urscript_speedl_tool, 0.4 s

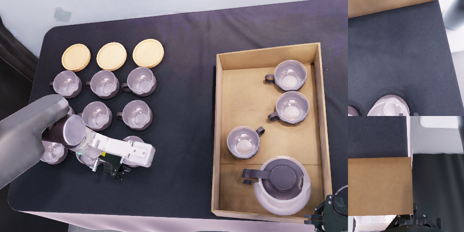R 83 792 77, -70 71 8, -12 0 -99, 3. L -334 832 229, 17 98 -4, -27 0 -96, 19. Camera 875, -23 90 37, 97 25 0

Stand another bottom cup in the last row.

speedl(in_tool([0.000, 0.000, 0.000, 0.00, 0.00, 0.00]), a=5) # right
rq_move(255) # right
speedl(in_tool([0.010, -0.001, -0.060, 0.00, 0.00, 0.00]), a=5) # left
rq_move(182) # left
